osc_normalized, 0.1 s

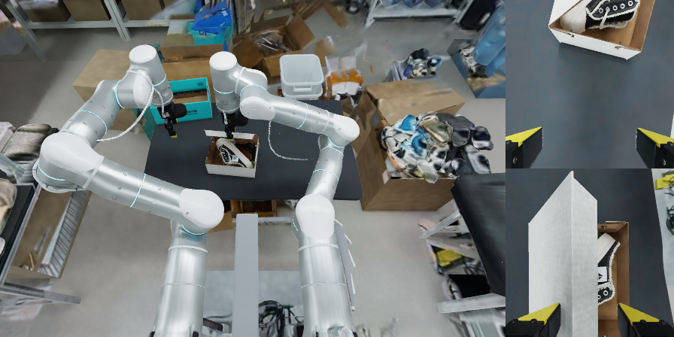R 705 109 262, 0 0 -100, -99 13 0, 50. L 739 392 270, 0 0 -100, -99 -12 0, 85. Camera -117 -18 1266, 53 2 -85, 0 -100 -2

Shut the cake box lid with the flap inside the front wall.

[-0.024, 0.003, -0.020, 0.000, 0.000, 0.000, -0.16, 0.000, 0.000, 0.000, 0.000, 0.000, 0.000, -0.99]
